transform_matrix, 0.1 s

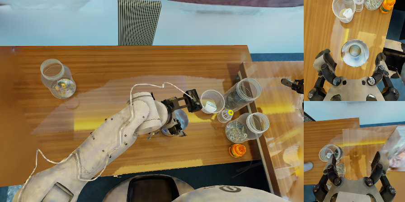R 467 -446 260, 71 0 -70, 0 -100 0, 111. L 360 -24 144, 17 -62 -77, -97 -26 0, 120. Camera 153 186 873, 35 -15 -93, -5 -99 14
right matrix: 0.703 0.001 0.711 0.467 -0.001 -1.000 0.002 -0.446 0.711 -0.002 -0.703 0.260; gripper: 0.111
left matrix: 0.198 -0.966 0.166 0.360 -0.742 -0.258 -0.619 -0.024 0.640 -0.001 -0.768 0.144; gripper: 0.120

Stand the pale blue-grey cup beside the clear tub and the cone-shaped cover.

right matrix: 0.702 0.000 0.712 0.467 -0.001 -1.000 0.001 -0.446 0.712 -0.001 -0.702 0.260; gripper: 0.112
left matrix: 0.200 -0.967 0.161 0.359 -0.743 -0.257 -0.618 -0.029 0.639 0.004 -0.770 0.130
